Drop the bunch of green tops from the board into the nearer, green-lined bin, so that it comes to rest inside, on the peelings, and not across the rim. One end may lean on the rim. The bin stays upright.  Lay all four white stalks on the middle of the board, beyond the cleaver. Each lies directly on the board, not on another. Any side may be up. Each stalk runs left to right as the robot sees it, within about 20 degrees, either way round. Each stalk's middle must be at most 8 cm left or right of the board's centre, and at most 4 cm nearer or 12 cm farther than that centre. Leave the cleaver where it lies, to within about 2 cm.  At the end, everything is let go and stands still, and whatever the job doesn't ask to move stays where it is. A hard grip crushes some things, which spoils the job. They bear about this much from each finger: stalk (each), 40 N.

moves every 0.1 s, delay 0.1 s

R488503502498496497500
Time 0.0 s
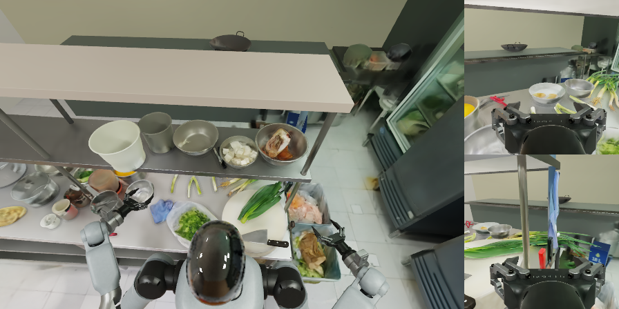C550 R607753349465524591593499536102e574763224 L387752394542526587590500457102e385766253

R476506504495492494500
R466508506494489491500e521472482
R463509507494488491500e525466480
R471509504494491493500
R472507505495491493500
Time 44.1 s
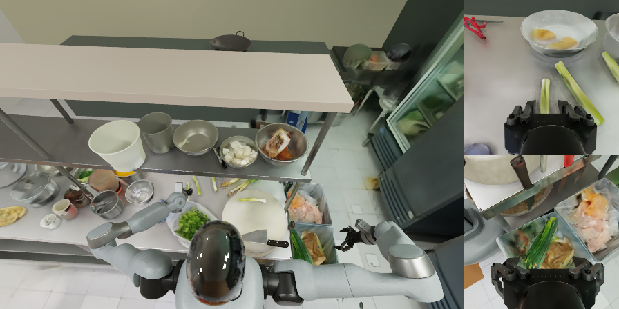C550 R640789338466591523557501582100e620657275 L426812431497573569600502503044e360730317

L499502499
hold
hold
hold
hold
L500500500500500501464
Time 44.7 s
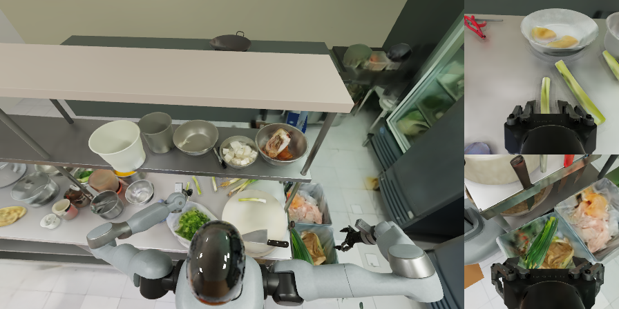C550 R640789338466591523557501582100e620657275 L426812430497573569600502503044e360730317

L500500500500500501464
L501499500500500500474
L502499500500500500491
L501499500500500500492
L501499501500500500492
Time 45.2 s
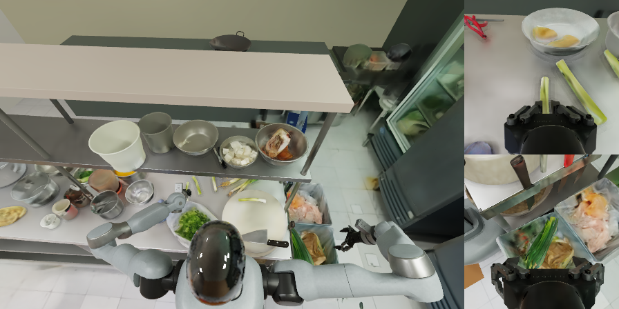C550 R640789338466591523557501582100e620657275 L426812430496573568600503503017e360730317

hold
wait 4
L500499502
L500498503
L500496505
L500494507
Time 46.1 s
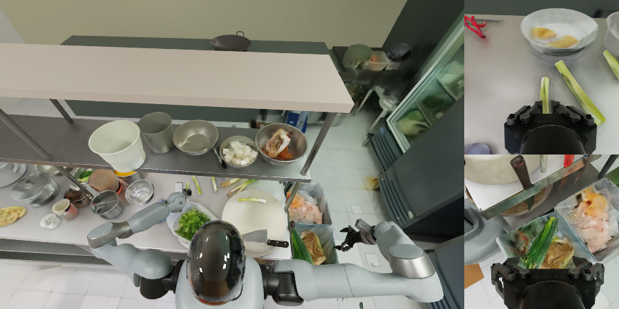C550 R640789338466591523557501582100e620657275 L426812431496573568600503503017e360731318

L500492508
L499490508
L500486509
L500483510
L500487508
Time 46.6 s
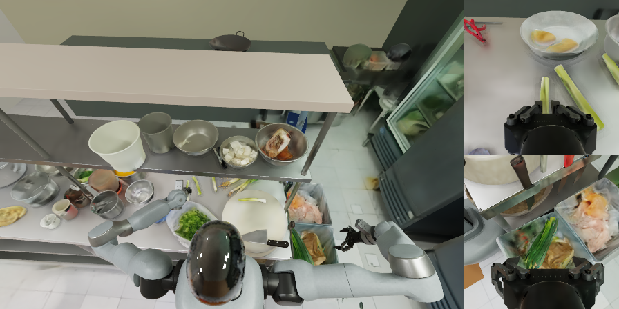C550 R640789338466591523557501582100e620657275 L426809433496574567600503502017e361730319

L499493505
L499496503
L499496503
L500496503
L500496503
L499497502
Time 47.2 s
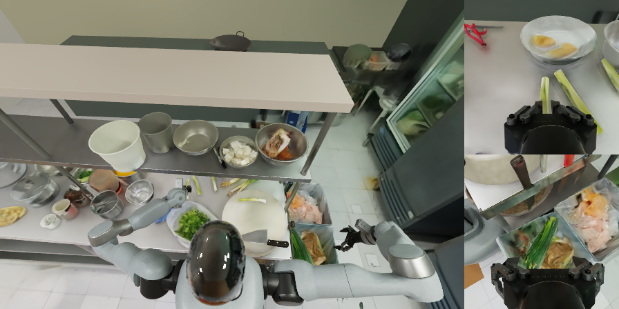C550 R640789338466591523557501582100e620657275 L426807434496573568600503502017e361730319

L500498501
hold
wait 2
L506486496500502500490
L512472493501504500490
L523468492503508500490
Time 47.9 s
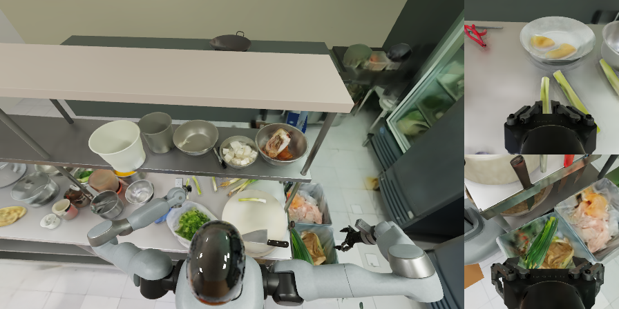C550 R640789338466591523557501582100e620657275 L428804433497573568600503501014e361729319

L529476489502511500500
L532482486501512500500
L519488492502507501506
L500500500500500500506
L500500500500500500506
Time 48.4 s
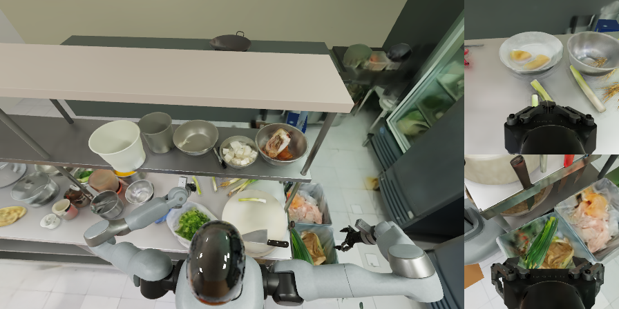C550 R640789338466591523557501582100e620657275 L439794429506571570599503487003e359727319

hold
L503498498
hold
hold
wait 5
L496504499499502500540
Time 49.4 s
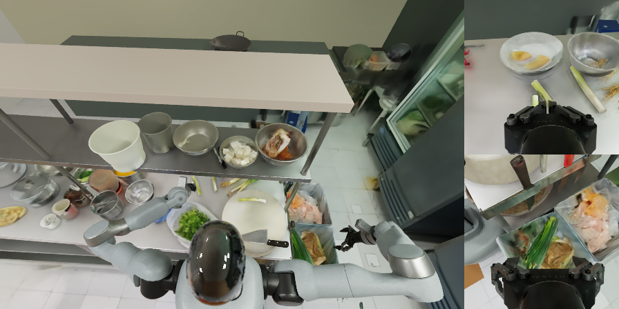C550 R640789338466591523557501582100e620657275 L439793430506571570599504487005e359726318

L491507498498503500540
L483516497497503501530
L481523495496504501511
L482529493496504501500
L485528495496503501500e496492496
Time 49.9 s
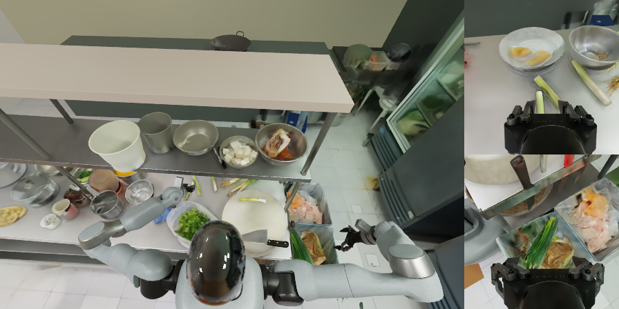C550 R640789338466591523557501582100e620657275 L434797429511573568598503480045e357724315

L492527496497501500500e499496501
L495522499
L498517498
L500517496
L500516497
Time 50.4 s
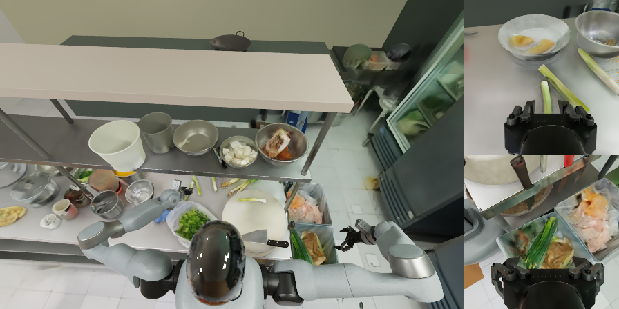C550 R640789338466591523557501582100e620657275 L431806428512574566598503479045e356723315

L500517496
L500515497
L500514498
L500512498e501497505
L500511497e501496505
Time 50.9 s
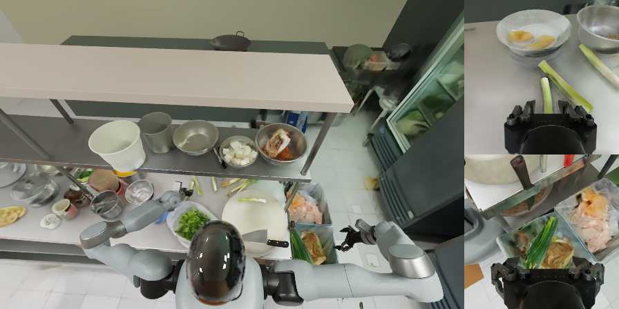C550 R640789338466591523557501582100e620657275 L431811429512574566598503479045e357724316

L500509497
L499508498
L500508498
L501507497
L501506496
